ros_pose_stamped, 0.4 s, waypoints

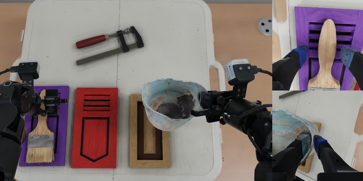R 362 -170 167, 56 46 -69, 25 -89 -39, 6. L 376 216 27, 22 1 -98, 5 -100 0, 51. Camera 130 -31 832, 34 0 -94, 1 -100 0
right_pose: {position: {x: 0.3616, y: -0.1702, z: 0.1666}, orientation: {x: -0.917, y: -0.058, z: -0.319, w: 0.231}}
right_gripper: {position: 0.0056}
left_pose: {position: {x: 0.3759, y: 0.2163, z: 0.0274}, orientation: {x: -0.994, y: -0.025, z: -0.111, w: 0.001}}
left_gripper: {position: 0.0514}

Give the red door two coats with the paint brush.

right_pose: {position: {x: 0.3616, y: -0.1700, z: 0.1667}, orientation: {x: -0.918, y: -0.059, z: -0.318, w: 0.231}}
right_gripper: {position: 0.0000}
left_pose: {position: {x: 0.3769, y: 0.2146, z: 0.0274}, orientation: {x: -0.994, y: -0.022, z: -0.111, w: 0.003}}
left_gripper: {position: 0.0000}
